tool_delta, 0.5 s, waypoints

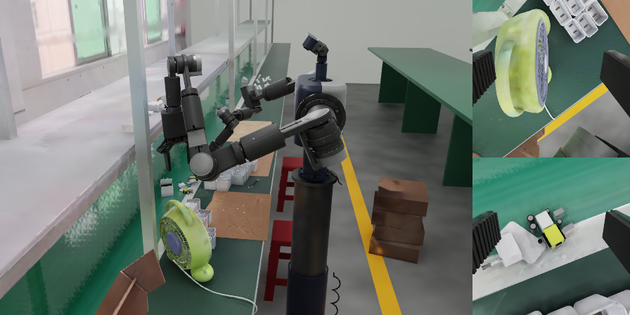R -201 807 2049, -57 77 30, 48 1 88, 74. L -188 530 1358, 4 100 0, 78 -3 62, 75. Camera 874, 0 34 94, 100 0 0

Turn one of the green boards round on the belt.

R497501524482501522500 L501501501
